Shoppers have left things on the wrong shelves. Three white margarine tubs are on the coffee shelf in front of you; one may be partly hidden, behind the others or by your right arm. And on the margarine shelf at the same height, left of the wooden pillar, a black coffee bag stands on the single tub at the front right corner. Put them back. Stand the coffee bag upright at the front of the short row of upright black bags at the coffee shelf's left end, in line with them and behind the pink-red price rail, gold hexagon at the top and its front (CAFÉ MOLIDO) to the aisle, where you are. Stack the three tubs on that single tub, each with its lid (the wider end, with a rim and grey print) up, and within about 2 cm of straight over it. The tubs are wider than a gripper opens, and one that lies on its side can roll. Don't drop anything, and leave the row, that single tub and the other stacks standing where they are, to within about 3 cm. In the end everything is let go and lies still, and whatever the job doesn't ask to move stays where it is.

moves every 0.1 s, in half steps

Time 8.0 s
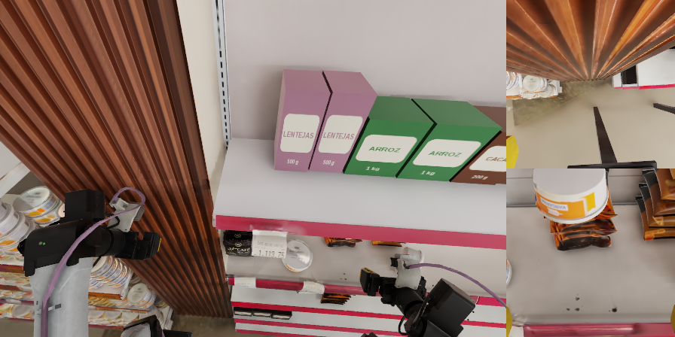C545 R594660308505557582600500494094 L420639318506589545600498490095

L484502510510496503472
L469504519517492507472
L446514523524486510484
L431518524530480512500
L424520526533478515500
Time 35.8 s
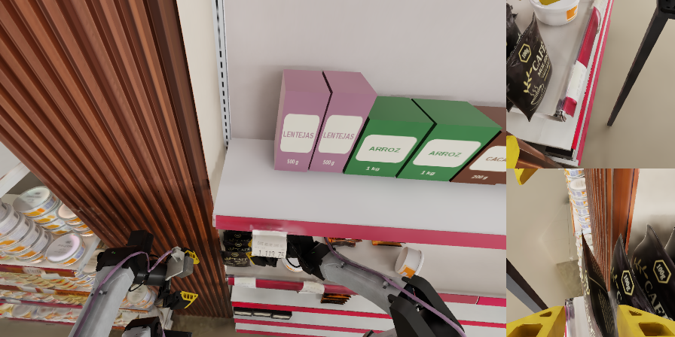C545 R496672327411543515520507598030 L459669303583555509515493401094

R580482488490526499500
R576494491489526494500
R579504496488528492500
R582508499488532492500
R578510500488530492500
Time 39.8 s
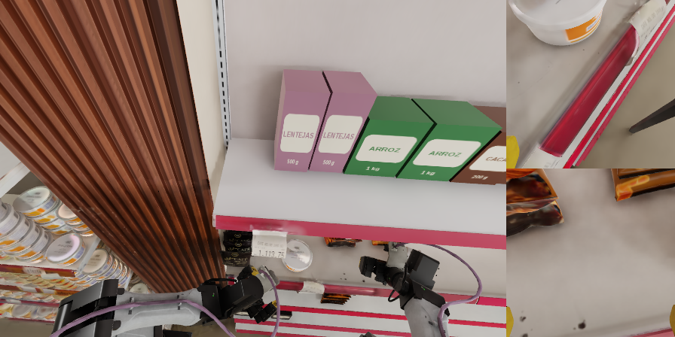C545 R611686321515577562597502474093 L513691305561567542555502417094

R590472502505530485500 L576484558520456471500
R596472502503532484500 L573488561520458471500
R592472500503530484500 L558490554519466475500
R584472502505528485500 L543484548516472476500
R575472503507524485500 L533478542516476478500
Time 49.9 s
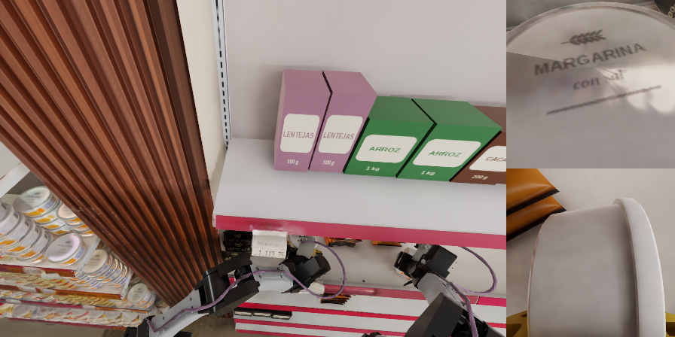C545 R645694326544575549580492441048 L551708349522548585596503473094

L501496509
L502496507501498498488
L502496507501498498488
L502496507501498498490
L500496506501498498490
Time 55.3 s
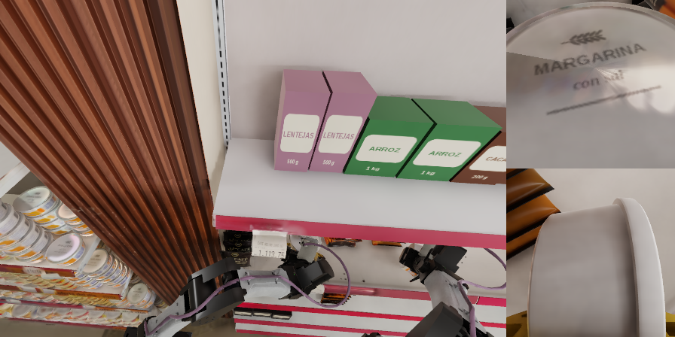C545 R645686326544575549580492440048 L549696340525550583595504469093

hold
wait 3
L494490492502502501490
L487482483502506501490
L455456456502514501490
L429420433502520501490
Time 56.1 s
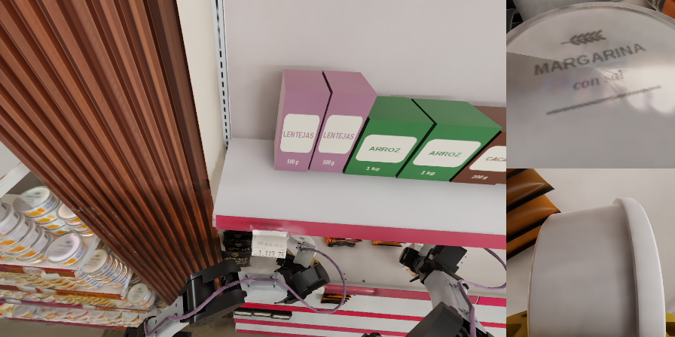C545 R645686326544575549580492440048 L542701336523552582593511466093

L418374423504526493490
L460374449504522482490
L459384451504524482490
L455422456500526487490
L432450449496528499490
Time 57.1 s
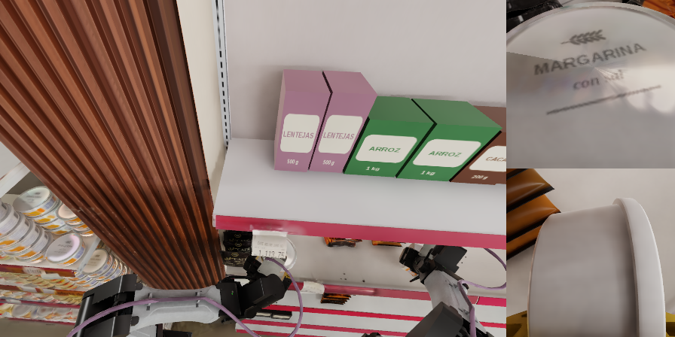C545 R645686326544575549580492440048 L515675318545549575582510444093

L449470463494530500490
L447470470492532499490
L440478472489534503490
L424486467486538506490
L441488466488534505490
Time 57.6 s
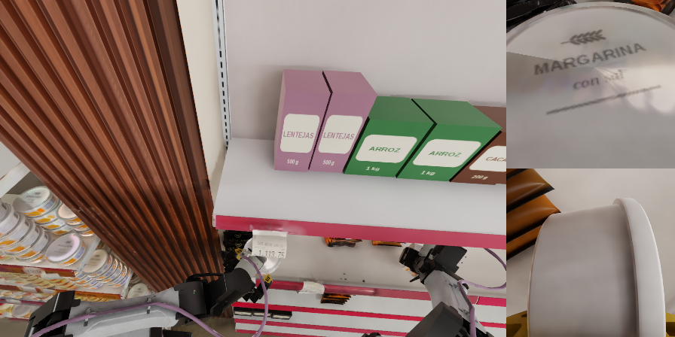C545 R645686326544575549580492440048 L501669315554551567574509433093

L444490465486536504490
L440498466486538506490
L424500467483538507490
L442498465486536504490
L446500459486534504490
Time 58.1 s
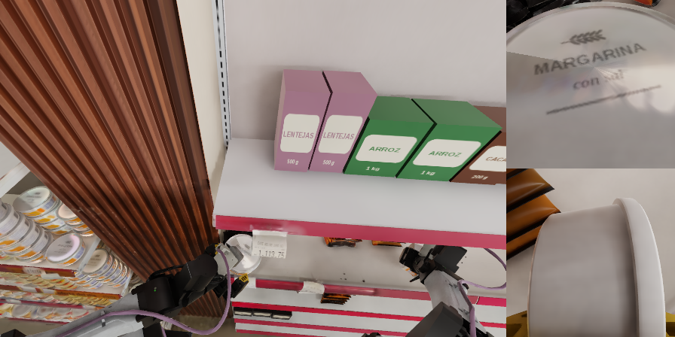C545 R645686326544575549580492440048 L486666314559555558566508425093

L444506459486534506490
L429506460484530505490
L445504461487528502490
L448504458487524500490
L450504459485522500490
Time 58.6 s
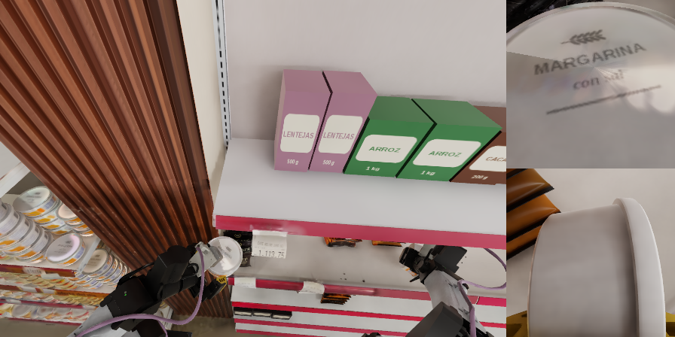C545 R645686326544575549580492440048 L469667314557563553563508423093

L438502463486518498490
L454496466490516497490
L461492464492514493490
L463488465493512489490
L448490473494502487490
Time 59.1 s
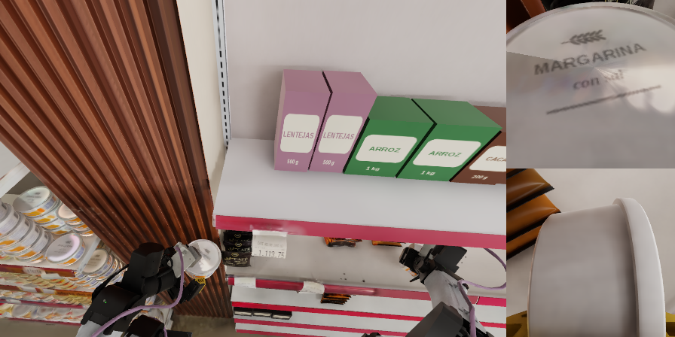C545 R645686326544575549580492440048 L452671313548569554571507429093

L471486474496506486490
L479484472499506483490
L479482474502502480490
L475478481503494478490
L470476488507488477490
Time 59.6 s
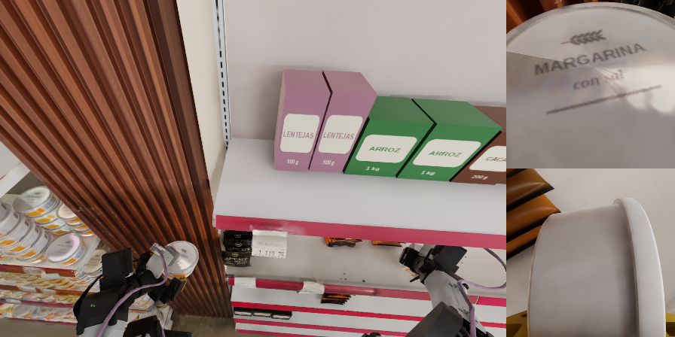C545 R645686326544575549580492440048 L436674312535573559583505445093

L473474493510488474490
L491472495513494473490
L487470500519490475490
L486464506525488474490
L494464506523490474490
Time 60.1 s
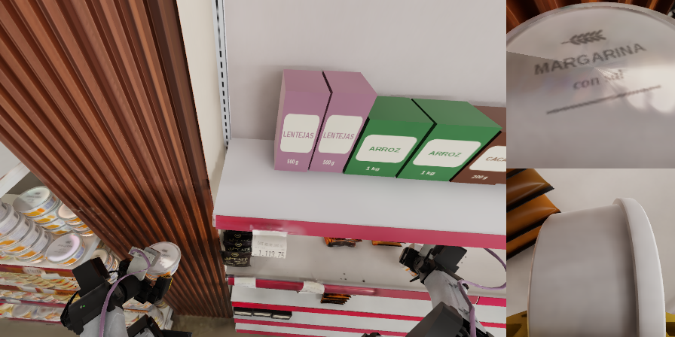C545 R645686326544575549580492440048 L422675312522572566594503465093

L487464513524488476490
L481462515530484478490
L487462515530486478490
L476462517531484481490
L470460522535482482490
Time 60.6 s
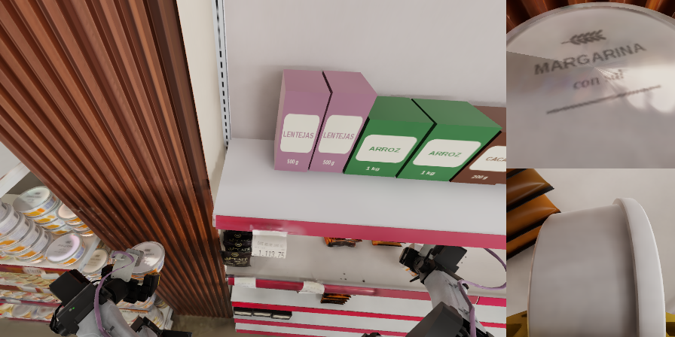C545 R645686326544575549580492440048 L411675311510569572599502483093

L472460521535484482490
L464460522537482489490
L459460524537482489490
L455462523539480489490
L446464525537480489490
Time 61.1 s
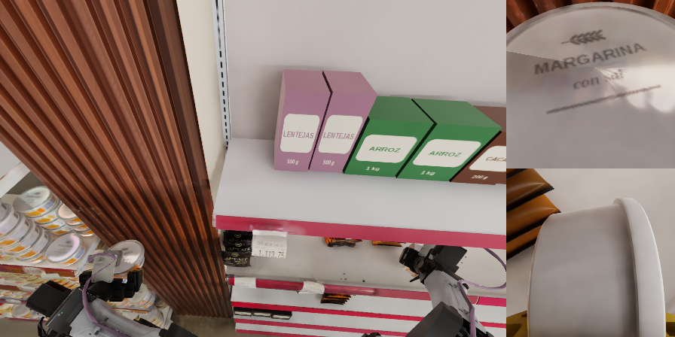C545 R645686326544575549580492440048 L397673311493564577600506504093

L441466525537482491490
L437464526538482493490
L434466527537484495490
L432468529537486495490
L434468529535488496490
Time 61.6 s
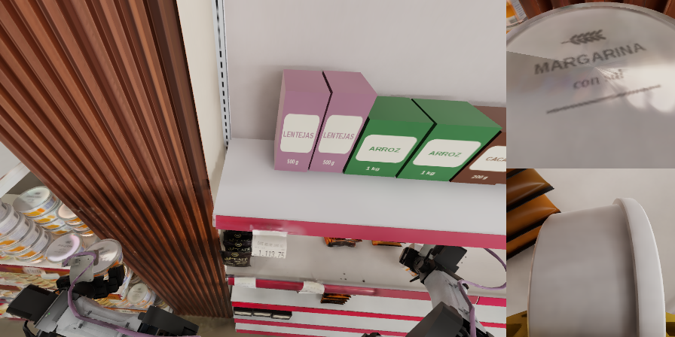C545 R645686326544575549580492440048 L380674312479559578597505523093

L431472530532490498490
L429476530529490501490
L431480526527490500490
L429486525523490501490
L426490527520490502490
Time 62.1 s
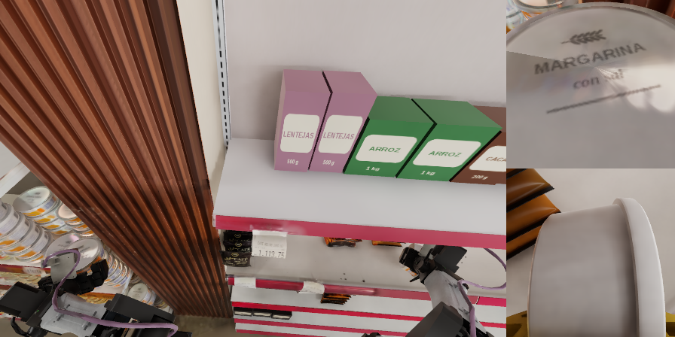C545 R645686326544575549580492440048 L364677314470554578594503535093

L428490527520490504490
L425488530519490506490
L422484534518492508490
L423482536518494508490
L420480539518494508490
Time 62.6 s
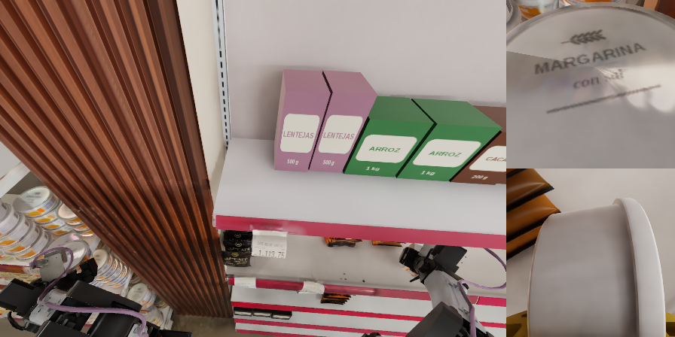C545 R645686326544575549580492440048 L349685316462556574589501546093

L415474542520492511490
L421472544520494511490
L429472544518496510490
L440468542518498510490
L451466541518500508490
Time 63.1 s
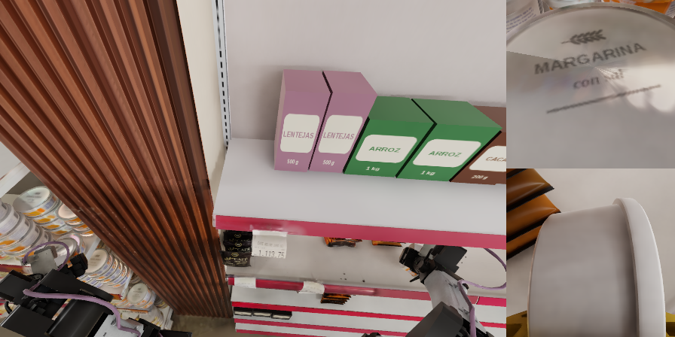C545 R645686326544575549580492440048 L336689321455555570584501553093

L461466538518502508490
L468466534517504507490
L473464531517506507490
L479462531517506506490
L481462532517508506490
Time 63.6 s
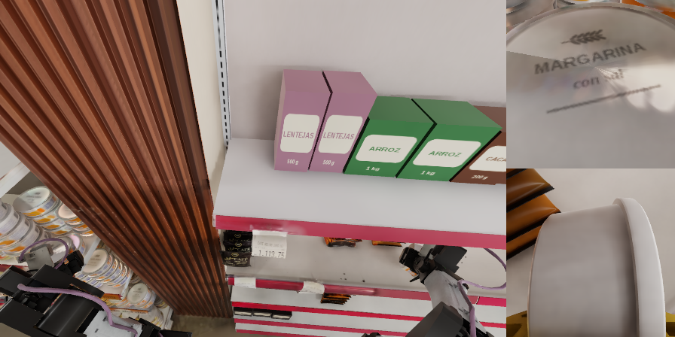C545 R645686326544575549580492440048 L330691323452554569582501557093

L483464532515508505490
L483466532515510505490
L486468531515510505490
L491466529515510505490
L496464526515510505490
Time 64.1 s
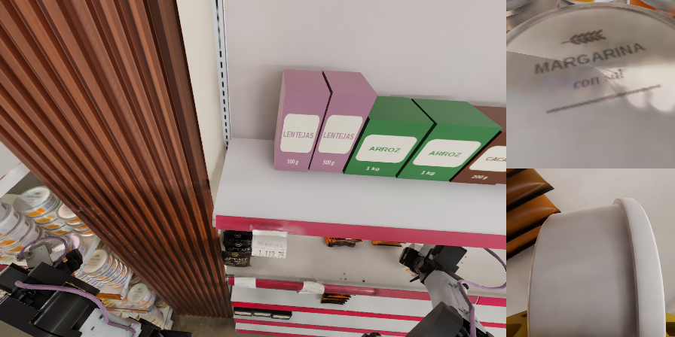C545 R645686326544575549580492440048 L328692325451555568582501557093

L498460525517510506490
L498460525517510507490
L499460523517512507490
L501464521515512505490
L504470520511512504490
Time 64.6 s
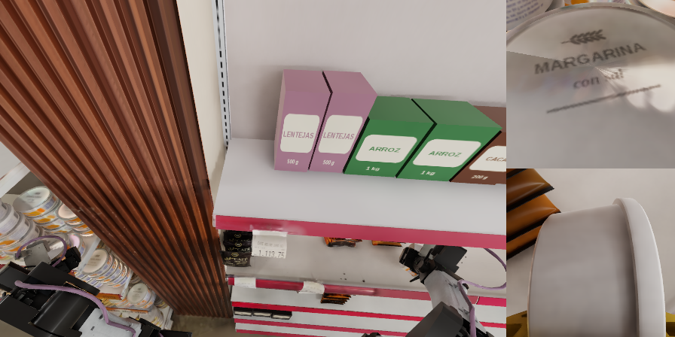C545 R645686326544575549580492440048 L327689326451551571582501557093

L506480514508510501490
L508490509504506499490
L507496504
L506498502
L504500499
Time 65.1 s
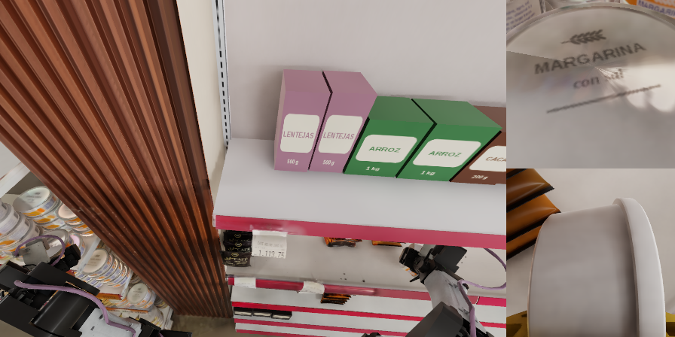C545 R645686326544575549580492440048 L327687328453548574584499554093

hold
hold
hold
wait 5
L503502497
L501504498
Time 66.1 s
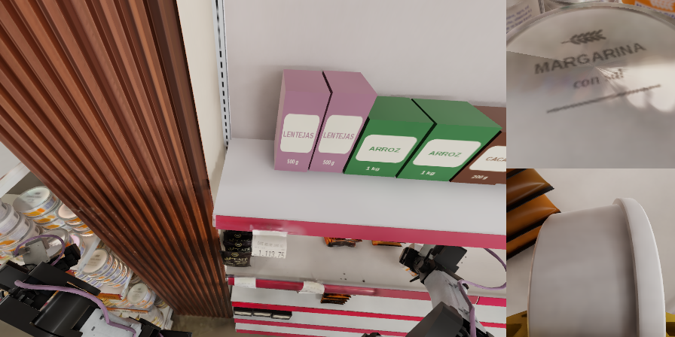C545 R645686326544575549580492440048 L328686328453548574584500554093

L501506498
L501506498
L501504498
L501504498
L491510503500500500490
L480516510501500503490
L472530516
L468540521
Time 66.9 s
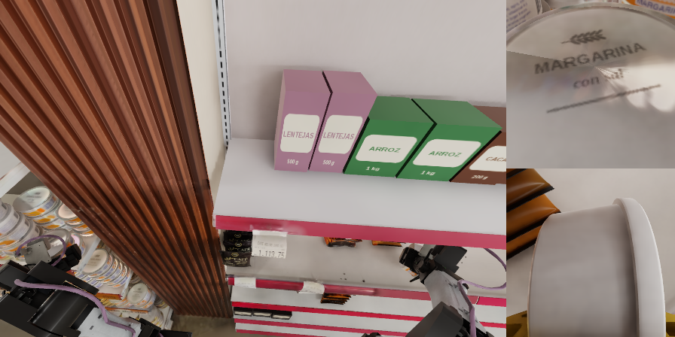C545 R645686326544575549580492440048 L327689329454549574585499553093

L466540521
L465526518503498505490
L463510516504498508490
L465504512503498509490
L469506511504498508490
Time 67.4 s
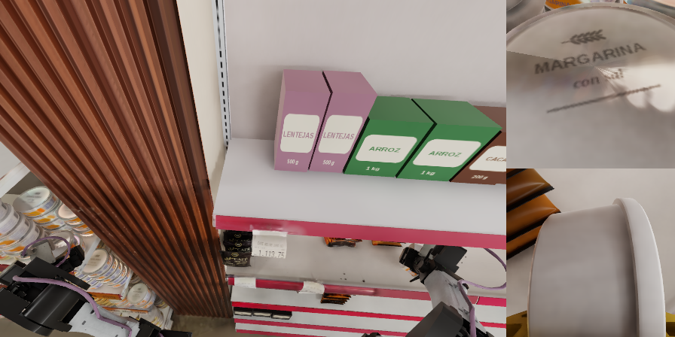C545 R645686326544575549580492440048 L325695331454550574585498553093

L474512510503498505490
L477516512
L478514510
L479512508
L481510507
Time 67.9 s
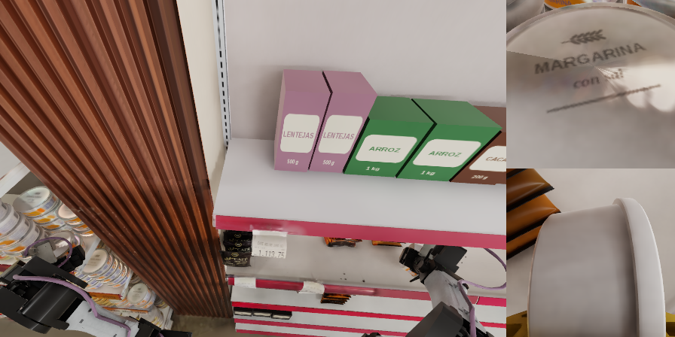C545 R645686326544575549580492440048 L324697332454549574585499553093

L484510505
L484510503
L484510503
L484510503
L484510503
L489508503
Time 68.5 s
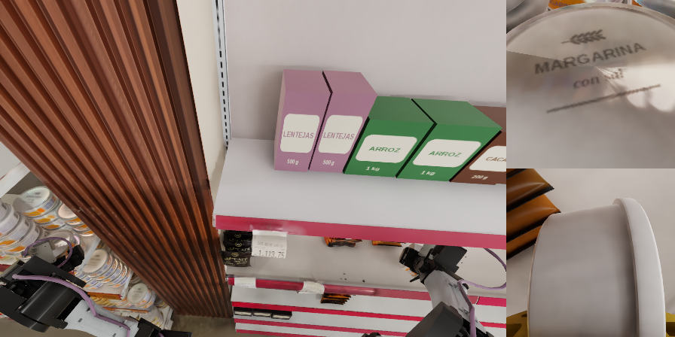C545 R645686326544575549580492440048 L322697332453547574585500553093

L494508500
L498508499
L501506498
L503506499
L503506499
L503506499
L503506499
L503506499
L503506499
L503506499
L503506499
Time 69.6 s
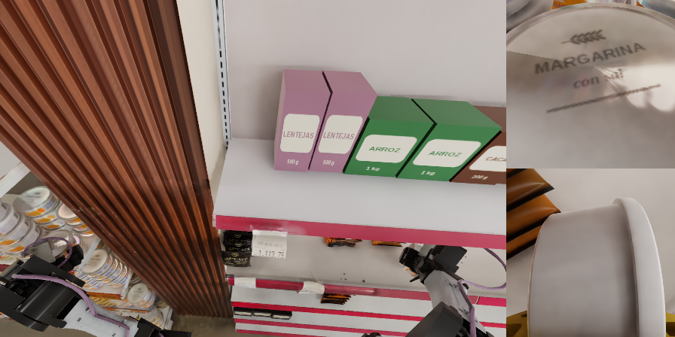C545 R645686326544575549580492440048 L322697333453547574584500554093

L503506499499500497514
L503506499
L503506499
L503506499
L503506499
L503506499
L507506492
L511504485
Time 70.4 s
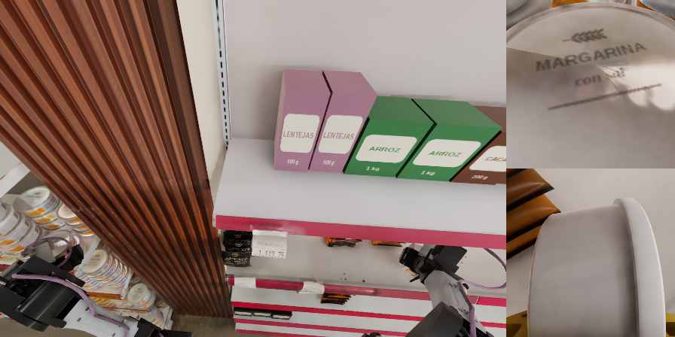C545 R645686326544575549580492440048 L322698333453547574584500554094

L523500468
L536496453
L544484441
L541464444501504504500
L537458457502508507500
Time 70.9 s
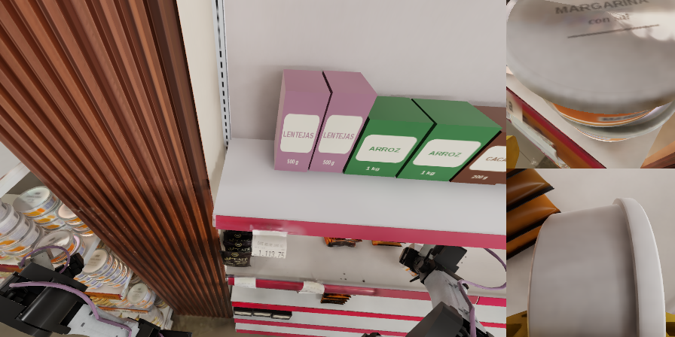C545 R645686326544575549580492440048 L326698323452550572583498556094

L535468469502508507500
L543472465501508503500
L550470457502508501500
L540470467501508503500
L529476482501508504500
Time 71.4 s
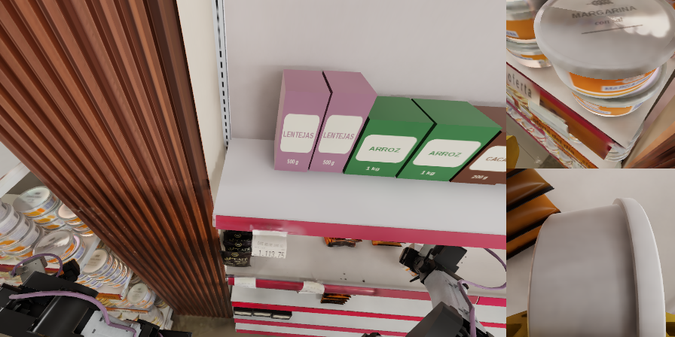C545 R645686326544575549580492440048 L330692316451548572582499557094

L524492497501510503500
L523500499500508500500
L521498500502508501500
L519496500502506501500
L515494499
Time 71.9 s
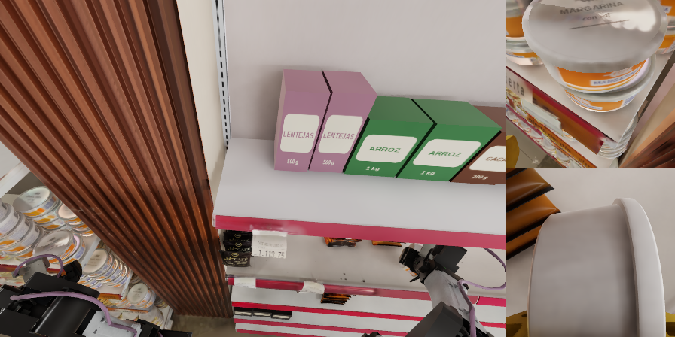C545 R645686326544575549580492440048 L332693316453549574584498554094

L507490498
L503492499
hold
hold
hold
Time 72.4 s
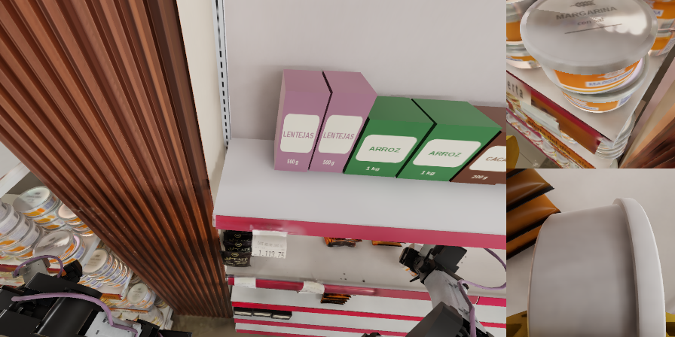C545 R645686326544575549580492440048 L333692316454548575585499553094

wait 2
R490494499503494497490 L518502502501500492500
R479486500506486494490 L539504504500502481500
R466478495512480489490 L566498511502504473500
R456468492515474486490 L585492517502506467500
R456460494518474485490 L593494519503506463500
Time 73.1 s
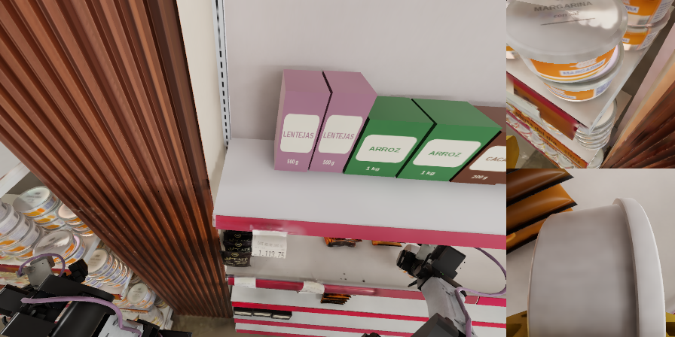C545 R640684324543573554584491446048 L341689316459551575585492552094

R455456496521472481490 L596496522504508461500
R453458495521472481490 L599500519503506459500
R450462492521472481490 L598502517503506457500
R450462492521472480490 L601498518503506457500
R450462492524470478490 L602498516503506457500
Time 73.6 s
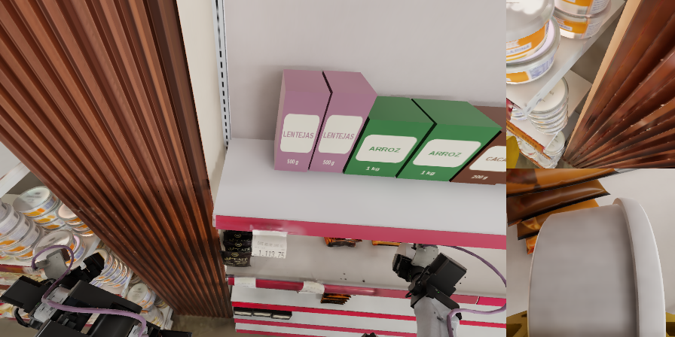C545 R631677321541562567589488457048 L358685320472555578585477547094

R450464492523470480490 L600500515501506458500
R447462495524468478490 L601498514501506456500
R444460497524468476490 L601496514501506456500
R442464498523468476490 L599498511501506456500
R442466498523466476490 L600496509500506456500
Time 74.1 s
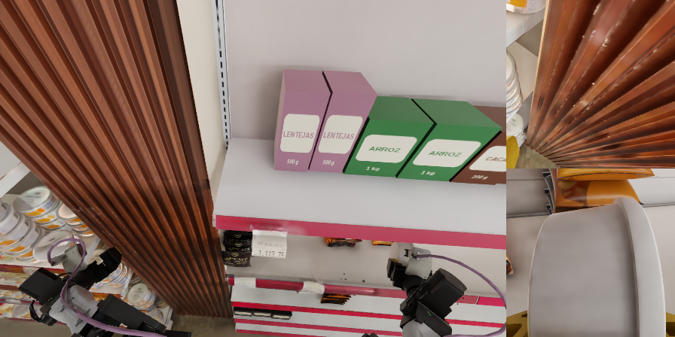C545 R622671318536548580593481469048 L375682323486557581582461542094

R439468499522464478490 L600494509500508456500
R439474499521466480490 L596494508499508458500
R437476501521464480490 L599494507497508457500
R434478502519462481490 L601494505498508455500
R436480503519464481490 L596494503497508457500
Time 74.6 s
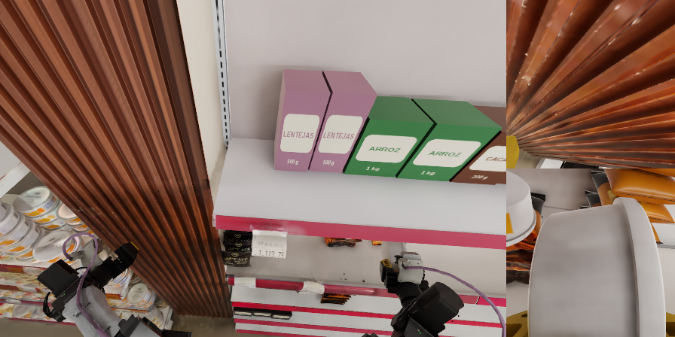C545 R612665317526533591594472483048 L393678325503557582576446535094

R436480503519462481490 L596492502495508456500
R432482501516462482490 L596490502496510455500
R436484504516464482490 L590490500495510456500
R436484504514464482490 L591486498495510456500
R433488506514462482490 L594484497493510456500
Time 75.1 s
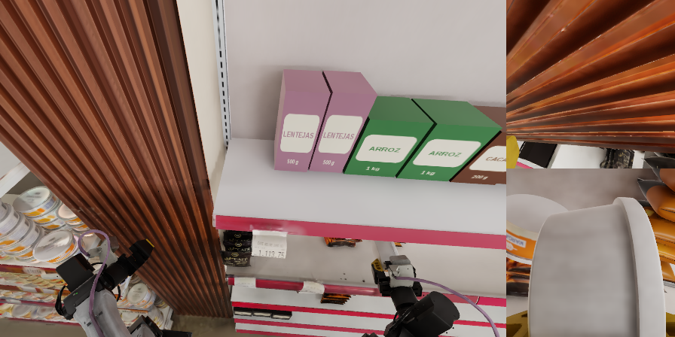C545 R602661317512522597593463496048 L410674326521554581567432528094

R437486505514464483490 L590484495493510458500
R437484505516464482490 L588484493493512458500
R437482505517464480490 L587484490491512457500
R439482506517464478490 L583484489490512459500
R439480506519464479490 L584480487490514459500
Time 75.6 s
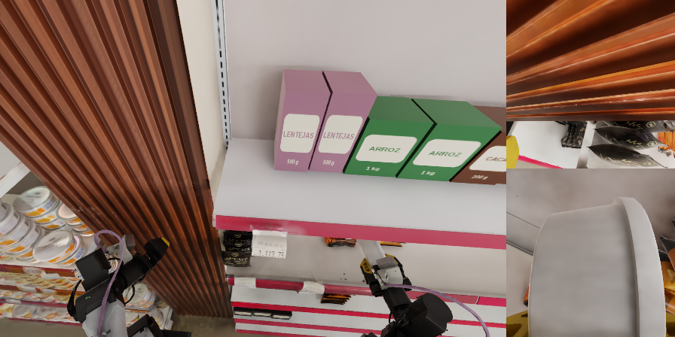C545 R591659318494515599588455512048 L427668325539548578557420521094

R438480503520466477490 L585478485489516456500
R442482502520468477490 L578478485488516460500
R434480502523466476490 L576476485488516460500
R430480501525462474490 L572474485489518461500
R422478500528460473490 L573470483489520461500
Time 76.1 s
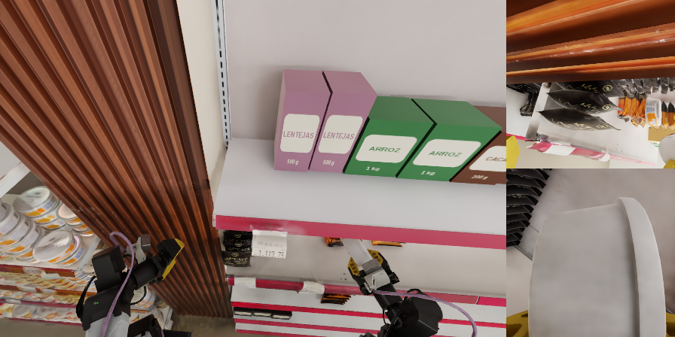C545 R579656319473507596578443526048 L442664321559541569542411517094

R423476498529462474490 L572466485489522461500
R421476498531462474490 L571462481489522463500
R425478497533466475490 L569462480489522463500
R435480498531472476490 L567460469488520465500
R445484501530476480490 L565458460486518464500
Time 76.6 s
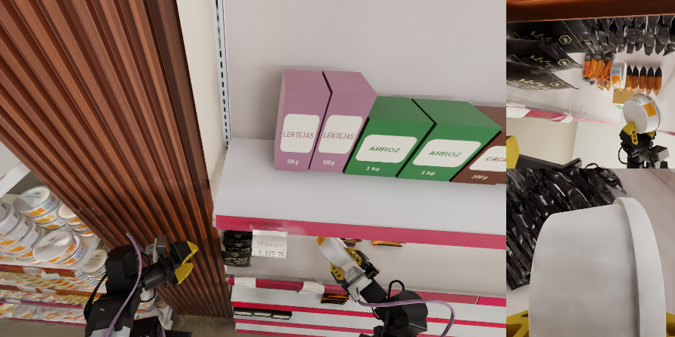C545 R561653317447499585561430537048 L457658315578529555525404515094

R459486504524484483490 L554460463487514469500
R453488502526484485490 L543464459490510472500
R443488501528480484490 L532468458493506477500
R431488499529476482490 L519476466497502484500
R431488499529478482490 L511480480497500489500
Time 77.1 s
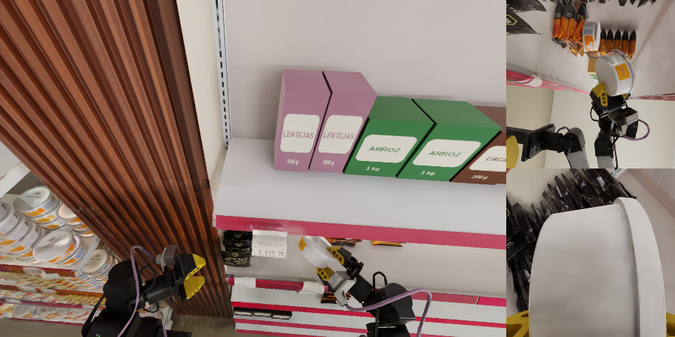C545 R548654317431498573546421541048 L466652303588517544513402513094

R429484498533480483490 L501492503496496494500
R425478497537480484490 L499498510495494496500
R435474500535484488490 L498498512496494499500
R433470499535484488490 L496498511498494499500
R431460499538484491490 L496496511
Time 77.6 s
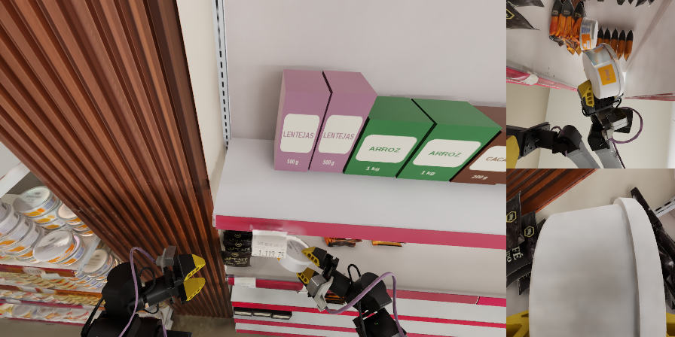C545 R531658315418502558528414542048 L466652303588516544511402515094

R431452499540484494490 L497496510
R427446499541484496490 L499496508
R424446501542486499490 L499498508
R427444499541486503490 L500498506
R424446501541486505490 L499498504
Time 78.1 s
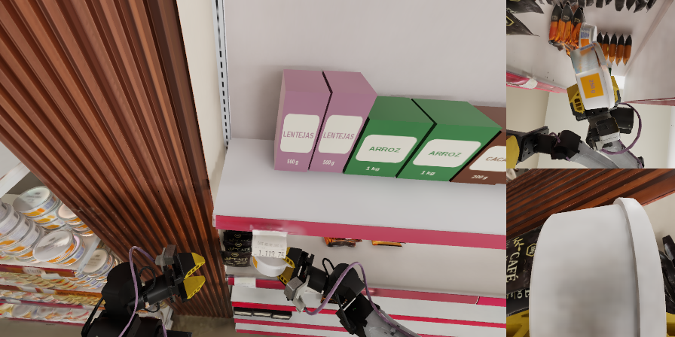C545 R515660314411505545514408537048 L466651304587516547510402516094

R424450501541486505490
R424450501538486506490
R433452499535488507490
R444454499533492509490
R454456498529494509490
